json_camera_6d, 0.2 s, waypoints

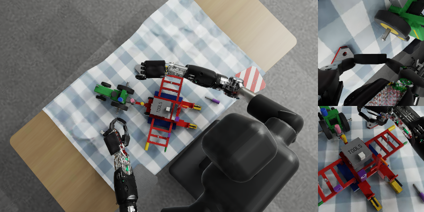R -80 -137 1037, -65 4 76, -74 23 -64, 47, tips 15 14 146, -2 85 141, -2 40 81, -17 39 79, -33 39 78. L -176 77 1035, 22 -79 57, -61 -57 -55, 47, tips 7 16 147, 22 86 138, 14 40 79, 28 40 75, 44 41 72. Camera 1104, 0 -10 -99
{"right": {"position": [-0.080, -0.137, 1.037], "rotation": [0.195, 0.973, 0.120, -0.738, 0.227, -0.636], "gripper": 0.047, "thumb": [0.015, 0.014, 0.146], "index": [-0.002, 0.085, 0.141], "middle": [-0.002, 0.040, 0.081], "ring": [-0.017, 0.039, 0.079], "little": [-0.033, 0.039, 0.078]}, "left": {"position": [-0.176, 0.077, 1.035], "rotation": [-0.758, 0.230, 0.611, -0.615, -0.566, -0.549], "gripper": 0.047, "thumb": [0.007, 0.016, 0.147], "index": [0.022, 0.086, 0.138], "middle": [0.014, 0.040, 0.079], "ring": [0.028, 0.040, 0.075], "little": [0.044, 0.041, 0.072]}}

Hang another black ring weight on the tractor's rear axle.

{"right": {"position": [-0.098, -0.138, 1.050], "rotation": [0.101, 0.993, -0.066, -0.763, 0.035, -0.646], "gripper": 0.031, "thumb": [0.015, 0.014, 0.146], "index": [-0.002, 0.084, 0.141], "middle": [-0.002, 0.040, 0.081], "ring": [-0.017, 0.039, 0.079], "little": [-0.033, 0.039, 0.078]}, "left": {"position": [-0.195, 0.069, 1.051], "rotation": [-0.656, 0.216, 0.723, -0.731, -0.419, -0.538], "gripper": 0.032, "thumb": [0.007, 0.016, 0.147], "index": [0.022, 0.086, 0.138], "middle": [0.014, 0.040, 0.079], "ring": [0.028, 0.040, 0.075], "little": [0.044, 0.041, 0.072]}}
